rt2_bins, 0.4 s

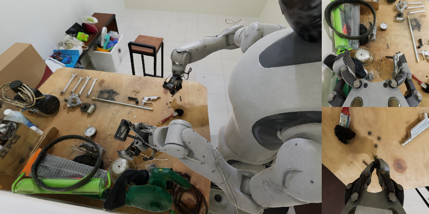R 316 -293 48, 5 37 -93, 87 -47 -14, 4. L 479 137 228, 83 -8 -56, -9 -100 1, 120. Camera 304 355 812, 9 -57 -82, -99 -15 0

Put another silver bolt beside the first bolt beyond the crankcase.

0 160 160 128 140 137 97 255 128 128 128 128 128 128 0
